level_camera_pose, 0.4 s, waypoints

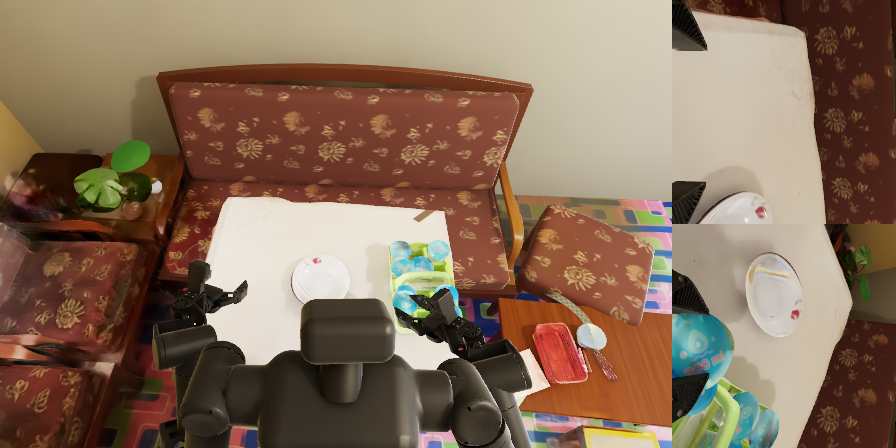R 200 1070 437, -51 59 62, 78 2 62, 54. L -303 1082 528, 26 58 77, 95 -3 -31, 108. Camera 1232, 0 84 55, 100 0 0
R550767359449559562578502562054 L424770382526558577595497469108

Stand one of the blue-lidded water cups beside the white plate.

R518766380436557551562500579042
